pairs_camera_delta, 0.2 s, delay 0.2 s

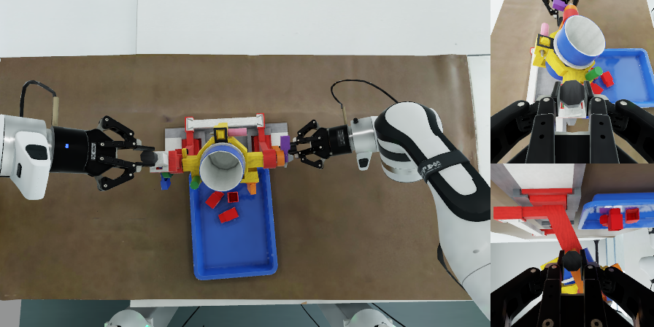R 123 -40 744, -89 15 44, 9 99 -15, 22. L -197 -13 535, 71 6 70, 5 99 -13, 29. Camera 858, 0 -12 -99

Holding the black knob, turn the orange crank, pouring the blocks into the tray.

R: position x=-1 y=+34 z=+3 rotation rx=+1.6 ry=-1.5 rz=+2.2 grip=-22 | L: position x=+0 y=+0 z=+0 rotation rx=+0.1 ry=-0.1 rz=+0.1 grip=-29
